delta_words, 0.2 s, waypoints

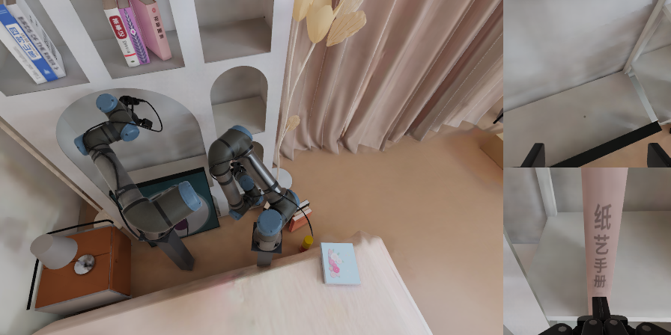R -107 1350 947, -26 57 78, 95 0 31, 0. L -560 926 903, 3 89 46, 100 0 -7, 88. Camera 2142, 0 82 57, 100 0 0

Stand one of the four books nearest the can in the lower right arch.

R left 9 down 5 away 25 tipaway 0 close 1
